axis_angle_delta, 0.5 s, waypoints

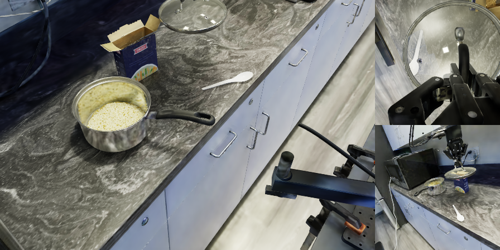R 679 -55 243, -2 -2 -100, 94 -34 -1, 14. Camera 226 634 699, 38 -55 -75, -83 -56 0

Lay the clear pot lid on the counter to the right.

position: 0.1 -4.4 -2.1; rotation: 0.04 -0.06 -1.00 25.4; gripper: 0.0
